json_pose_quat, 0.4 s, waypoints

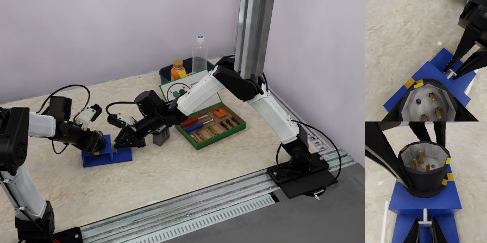R 294 124 42, 15 84 -51, 98 -18 0, 16. L 304 194 77, 38 -57 -72, -83 -56 0, 56. Camera -643 245 909, 72 -27 -64, -36 -93 -1
{"right": {"position": [0.294, 0.124, 0.042], "rotation": [0.316, -0.669, -0.557, -0.378], "gripper": 0.016}, "left": {"position": [0.304, 0.194, 0.077], "rotation": [0.176, 0.820, -0.435, 0.328], "gripper": 0.056}}

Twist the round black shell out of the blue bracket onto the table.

{"right": {"rotation": [0.316, -0.668, -0.557, -0.378], "gripper": 0.000}, "left": {"position": [0.310, 0.201, 0.076], "rotation": [0.130, 0.870, -0.313, 0.357], "gripper": 0.016}}
